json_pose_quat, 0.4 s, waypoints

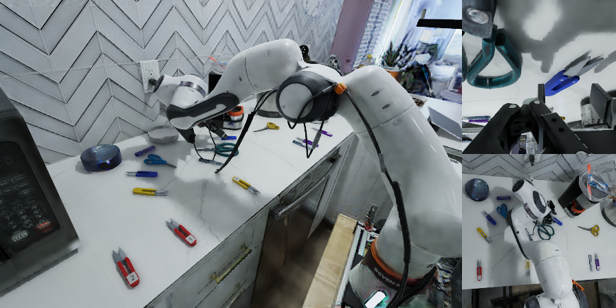R 679 -182 28, -28 -65 -70, 92 -39 -1, 52. Camera 152 512 478, 48 -70 -53, -81 -59 5
{"arm": {"position": [0.679, -0.182, 0.028], "rotation": [0.209, 0.770, 0.509, -0.323], "gripper": 0.052}}

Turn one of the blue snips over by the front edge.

{"arm": {"position": [0.681, -0.185, 0.016], "rotation": [0.232, 0.756, 0.498, -0.356]}}
